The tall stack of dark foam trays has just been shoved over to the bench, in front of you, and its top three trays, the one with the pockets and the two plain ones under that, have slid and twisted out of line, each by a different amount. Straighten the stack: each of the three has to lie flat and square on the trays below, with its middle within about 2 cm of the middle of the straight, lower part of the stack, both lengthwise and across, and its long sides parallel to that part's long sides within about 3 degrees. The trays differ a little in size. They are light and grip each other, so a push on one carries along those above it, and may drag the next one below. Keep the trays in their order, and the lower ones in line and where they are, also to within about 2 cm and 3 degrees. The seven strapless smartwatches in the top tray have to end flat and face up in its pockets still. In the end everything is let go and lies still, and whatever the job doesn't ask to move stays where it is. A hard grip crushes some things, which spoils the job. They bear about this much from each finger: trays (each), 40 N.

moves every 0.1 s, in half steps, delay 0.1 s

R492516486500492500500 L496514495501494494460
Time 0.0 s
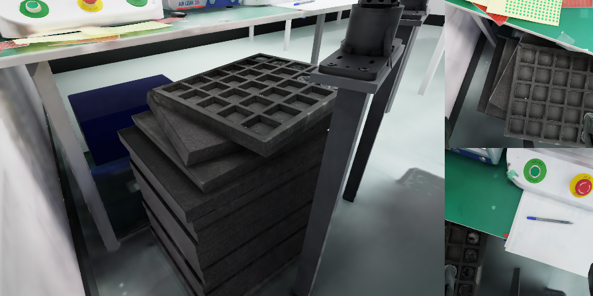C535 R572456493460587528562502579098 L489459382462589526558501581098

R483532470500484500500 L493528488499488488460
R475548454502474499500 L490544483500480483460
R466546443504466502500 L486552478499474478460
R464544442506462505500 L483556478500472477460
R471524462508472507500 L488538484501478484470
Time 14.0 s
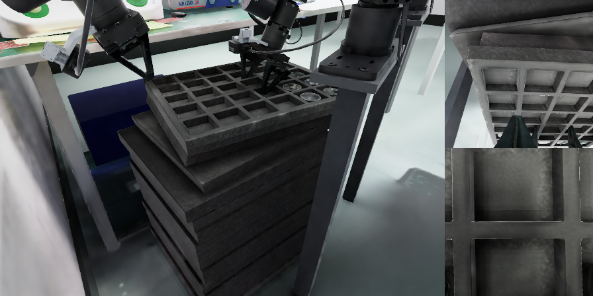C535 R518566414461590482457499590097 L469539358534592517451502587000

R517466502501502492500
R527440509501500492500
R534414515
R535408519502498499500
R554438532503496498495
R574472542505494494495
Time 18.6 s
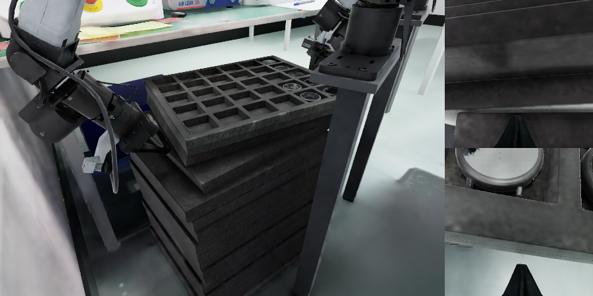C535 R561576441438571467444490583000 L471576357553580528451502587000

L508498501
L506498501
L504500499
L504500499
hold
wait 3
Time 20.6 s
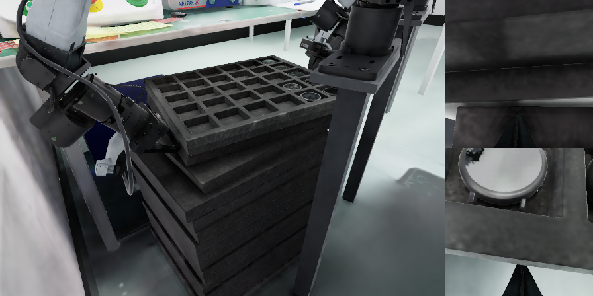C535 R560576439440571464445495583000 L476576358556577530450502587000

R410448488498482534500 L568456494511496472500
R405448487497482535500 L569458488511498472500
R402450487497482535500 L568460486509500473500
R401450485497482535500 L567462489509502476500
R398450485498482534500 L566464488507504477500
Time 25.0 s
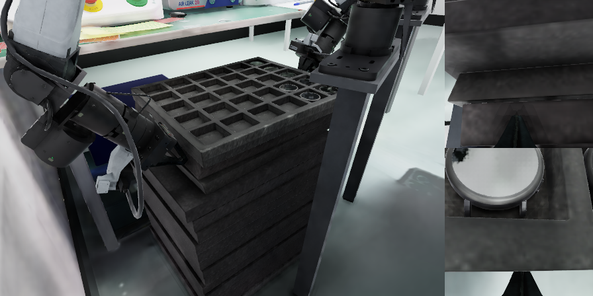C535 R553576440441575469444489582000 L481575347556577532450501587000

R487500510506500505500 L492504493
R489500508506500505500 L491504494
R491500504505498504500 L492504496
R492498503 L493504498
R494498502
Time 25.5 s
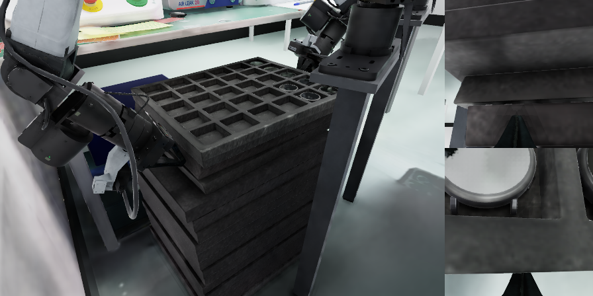C535 R552577441440575472444486582000 L480575346556578530451502587000

R494496502
R494496502
R496496501
R496496501
R494498499
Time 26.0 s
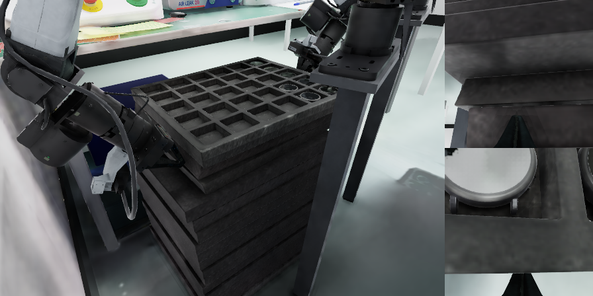C535 R552577441440575472444486582000 L480576345555578529451502587000

R496498501
R496498501
R496498501
R497498500
R497498500
hold
R496498501
R498498501
hold
R502496499 L513498510500500497500
R504494495498500504500 L523498520
R488480487495494514500 L535486529506498488500
R473466481493490520500 L537474535510496483500
R473468481493490520500 L537474535510496483500
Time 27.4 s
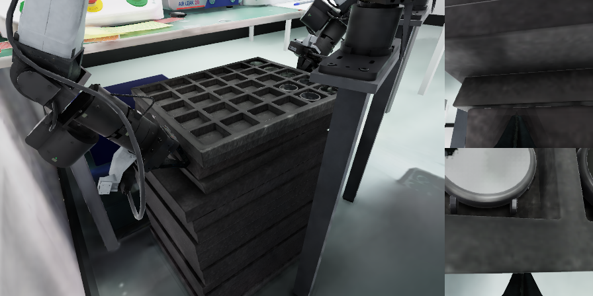C535 R552577441440575472444485582000 L482576346556578529452502588000

R464452472489486528500 L551462544513494475500
R451436465488480537500 L563452553517492467500
R451434465487480535500 L559450551516492468500
R449434466487482535500 L557448549516492468500
R443434468488480534500 L559448545516492468500
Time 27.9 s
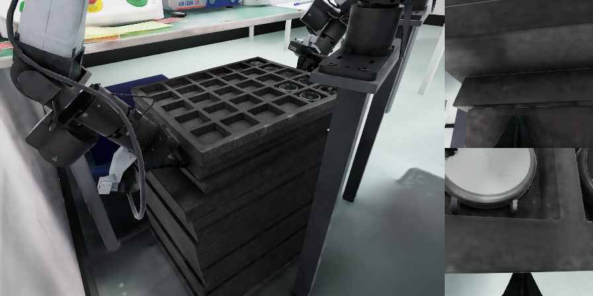C535 R552577441440575472444485582000 L482576346556578529452502588000

R437434467487480532500 L560448542517492467500
R440438468487480532500 L560450542517492467500
R441442465486480531500 L560450540519492468500
R442448464485480529500 L561450537519492468500
R441448462485478529500 L561450537519492468500
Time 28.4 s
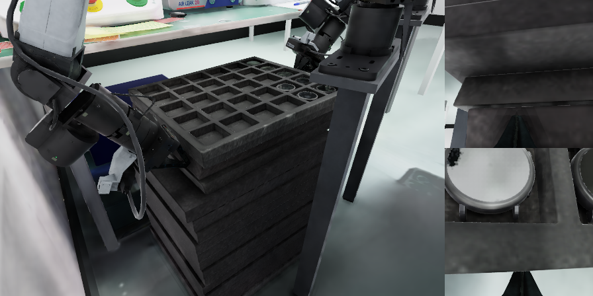C535 R550575442439574473445484582000 L482576346555578529452502587000

R438448462485478529500 L561450534519492468500
R437446463485478529500 L561450534516492468500
R438446462485478529500 L559450535516494468500
R441448462484478532500 L561450537516494468500
R443448461484480532500 L561450537516494468500
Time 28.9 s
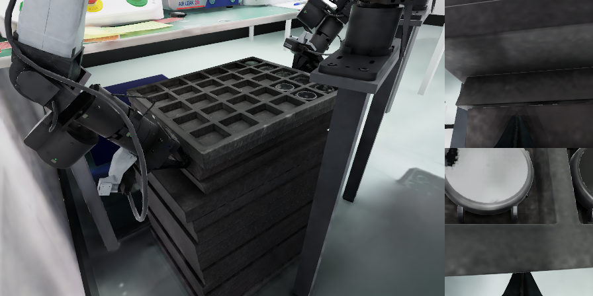C535 R549575442440575473444485582000 L482576345555578530451501587000

R443446461484480532500 L561450537516494468500
R445446461484480532500 L561450537516494468500
R445446461484478532500 L559450538516494468500
R445446461484478532500 L559450538516494468500
R445446461484478532500 L559450538516494468500
R464462472490484523500 L546462531513496475500
R482478483494490515500 L534472525508498481500
R498490494497494510500 L519484515504498489500
R516504505501498504500 L509496508502500496500
R536510498486504498500 L492484499498500501500
R553516490474512492500 L476472488495502504500
R567526472469504489500 L471442485492500509500
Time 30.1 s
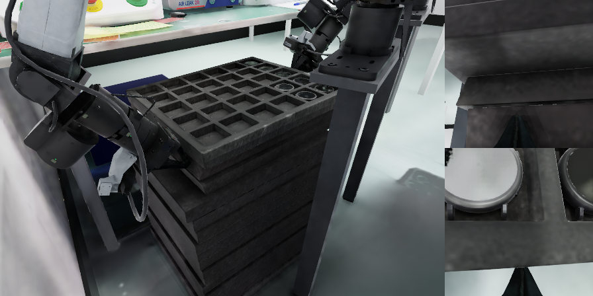C535 R548575444437573473446483582000 L482576345555578530451501587000

R570528457470494487500 L465414484491500514500
R565526450474484492500 L465390484489500518500
R549516458479484496500 L469400486490500517500
R545518456483480498500 L477402490491498514540
R539522453486474501500 L494404495491498512540
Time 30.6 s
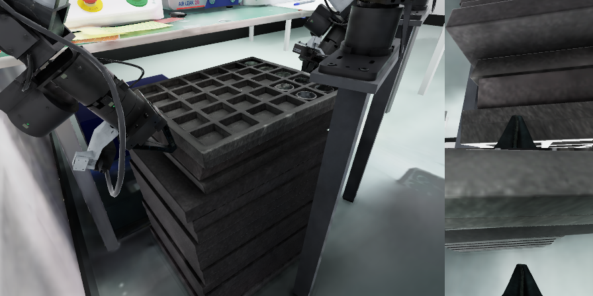C535 R556579440439571464444494583000 L477565343548584526452500588007

R544528446486468501500 L500392497490498510540
R544522452486472498500 L495404496491498512540
R537516457484472499500 L490402500490498513540
R535514461483472498500 L498410504491498512532
R538516461482472496500 L504412505492496509516
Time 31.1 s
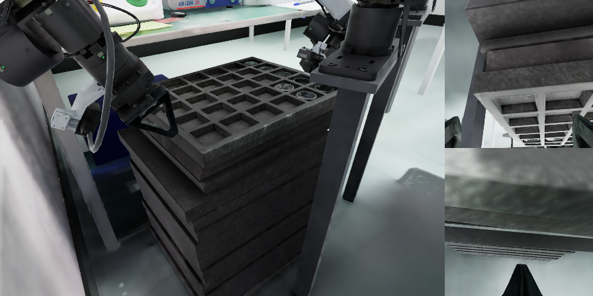C535 R556582436441566454433491574000 L476551342542588522452500588087

R545516461481476492500 L502416503492496509506
R548514461482478489500 L500426500493496508500
R547512462483482488500 L503438500495498506500
R545510466483484488500 L504446502496498505500
R541508469483486488500 L502450503496498505500
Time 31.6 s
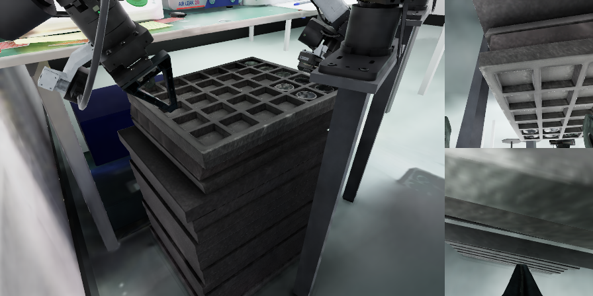C535 R556584434444563446425490566000 L477540343538590520452501588098

R538508471483488488500 L502452503495498506500
R537506472485490486500 L500452503495498506500
R535504473485490486500 L500452503495498506500
R535502473484492489500 L498454501495498506500
R532500476484492489500 L498458501495498506500
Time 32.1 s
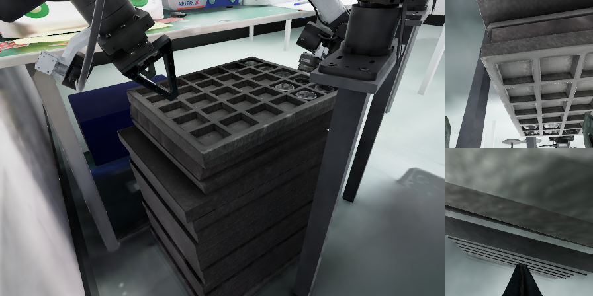C535 R557585433447562442422492562000 L477536343537591519452501588098

R531500479487494490500 L497464500495498506500
R533500480486496488500 L496468501496498505500
R531498481487498490500 L496472501496498505500
R527498482490498490500 L496472501496498505500
R524498485491498492500 L496472501498498507500
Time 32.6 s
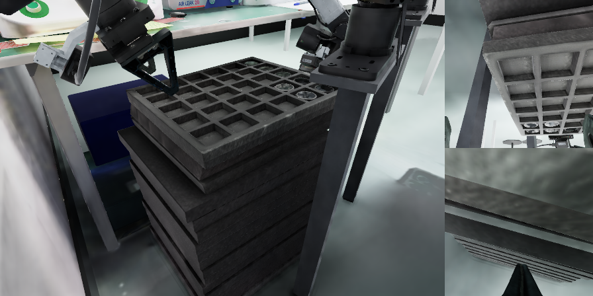C535 R558585432449561438420494560000 L478535343537591519452502588098

R519500488494498492500 L496474501498498507500
R512502493 L497482500
R506502498 L500494500
hold
L500504500
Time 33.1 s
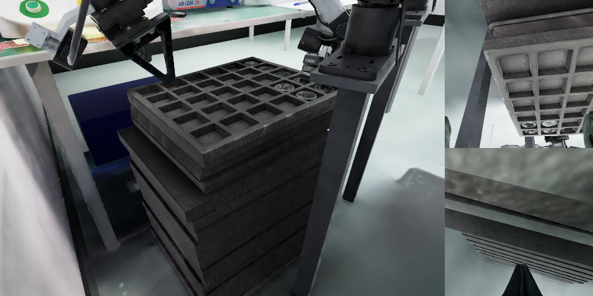C535 R560585430452560436419499559000 L477531343534592518451501587098

L500504500
L500504500
L500504500
L500504500
L500504500
L500504500
L500504500
L500504500
L500504500
L500504500
L500504500
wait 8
R485502506500506500500
R468502511500512500500
R465502507501512502500
R463500501501508504500
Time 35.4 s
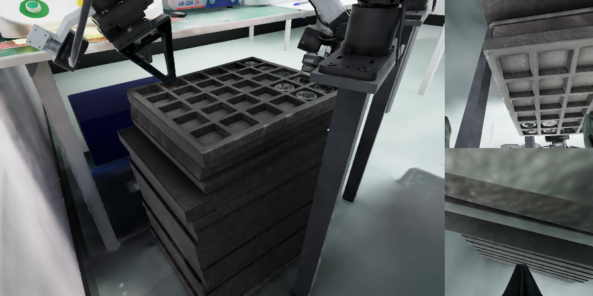C535 R559585431451560437421500561000 L477531343534592518451501587098

R468494491498500507500
R475490484494496509500
R478486481491494512500
R479480476490492513500
R479482469491492512500
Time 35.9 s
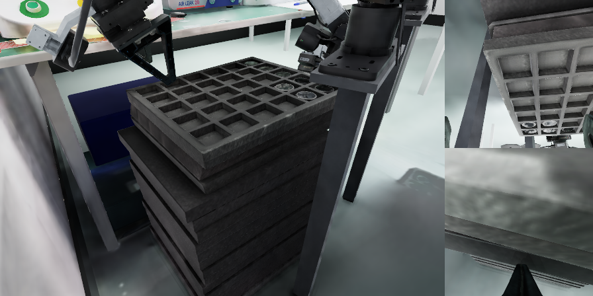C535 R556584430449558437422500562000 L477531343534592518451501587098

R474480459492492513500
R469480453494490515500
R469480456495492514500
R470482467496496515500
R469484473498498514500
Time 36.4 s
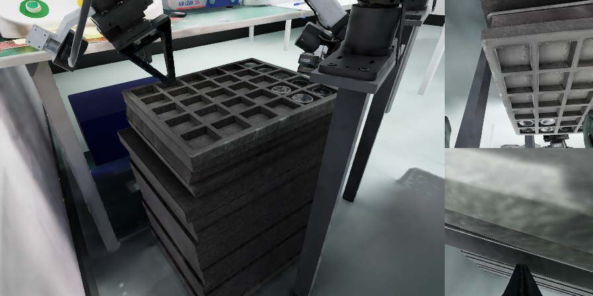C535 R555583424451557434420501560000 L477531343534592518451501587098

R467484477498498514500
R467484477499498516500
R467484480499498516500
R465484481499498516500
R464484479499498516500
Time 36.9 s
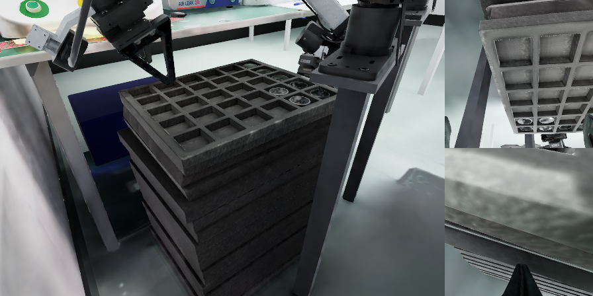C535 R555583421451556433420501560000 L477531343534592518451501587098

R464484482500498517500
R466484485500498517500
R467484490500498517500
R467484493500498517500
R468484494500496517500
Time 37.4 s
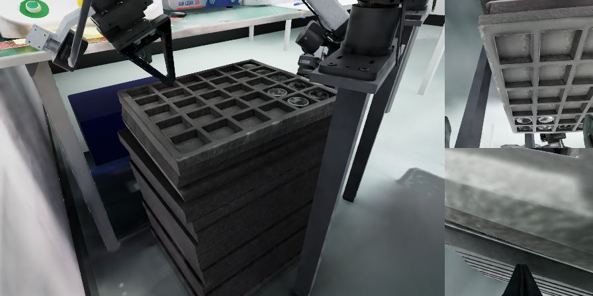C535 R554582419452557433420502560000 L477531343534592518451501587098

R468484494502496519500
R468486494502496519500
R468486494502496519500
R468486494500498517500
R469486496500498517500
R471486495500498517500
R473486498501498514500
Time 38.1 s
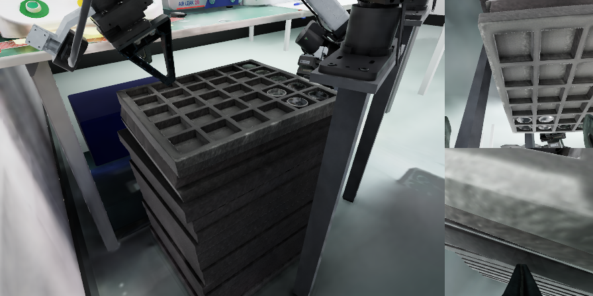C535 R554582418451556433420501559000 L477531343534592518451501587098

R473486498501498514500
R474486499501498514500
R477486500500500513500
R478486501501500512500
R478486501501500512500
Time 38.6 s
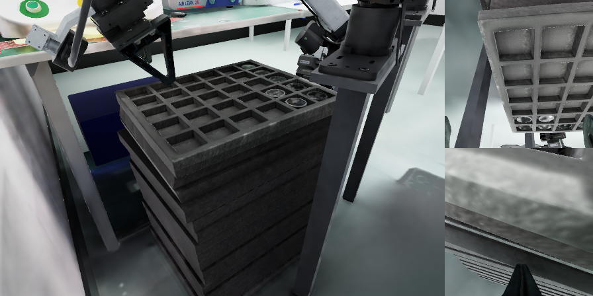C535 R553582418451556433419500559000 L477531343534592518451501587098

R478486501501500512500
R478488501501500512500
R481488502501500512500
R484490502500500510500
R490490503499500506500
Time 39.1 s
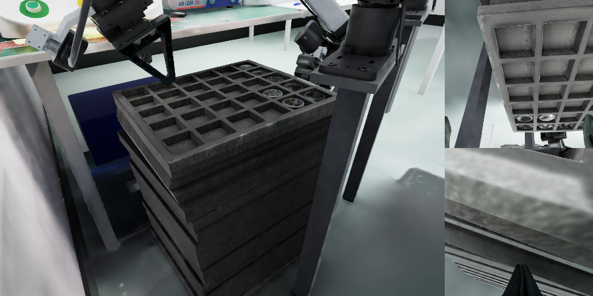C535 R551582418450554433419497559000 L477531343534592518451501587098

R494492502
R496494501
R496494501
R510500503499500498500
R524504505500500493500
R539506508498500491500
R555510516499500488500
R567508522509510478500
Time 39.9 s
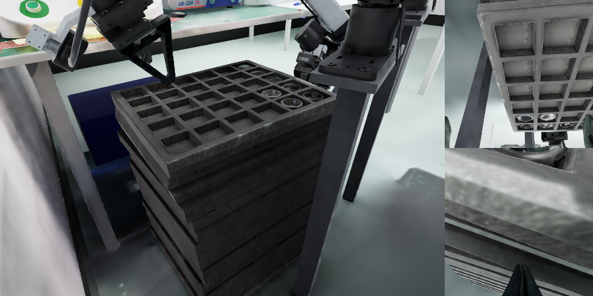C535 R550580419447552433420494559000 L477531343534592518451501587098

R581508521516518465500
R583492517523524457500
R564478524530528457500
R538462524531528461500
R531458524530526460500
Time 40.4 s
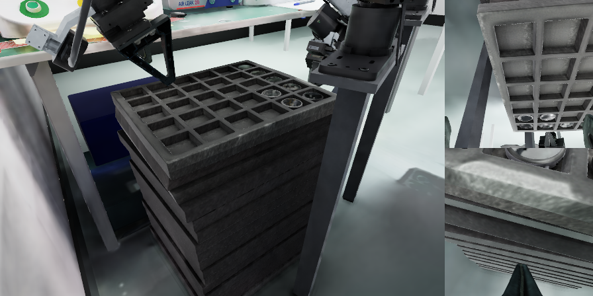C535 R557572422445562443425494566000 L477531343534592518451501587098

R541472521527526452500
R559488521525526443500
R576508520523524435540
R584518522522524430540
R590522522524522429540
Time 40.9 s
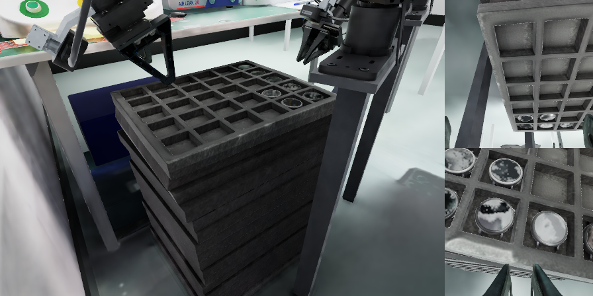C535 R549552422440566456432486572028 L477531343534592518451501587098

R595524523523520427540
R590518522524518429540
R584510524525518431531
R583498523527518429516
R585492526528518428506
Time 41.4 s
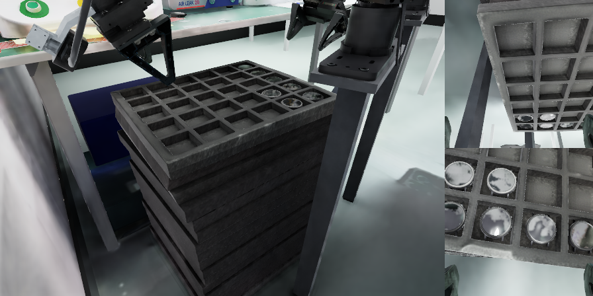C535 R549541421446577465436490576095 L477531343534592518451501587098

R586498528528516431500
R589508531529516435500
R591530534525512441500
R587540535523510450500
R575540533520506460500
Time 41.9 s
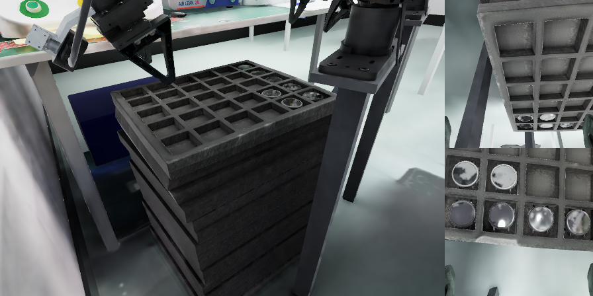C535 R550533421458587473439496579097 L477531343534592518451501587098

R565534529517504467500
R557528525515504471500
R553526523515504474500
R547524519512502476500
R541518514510502480500
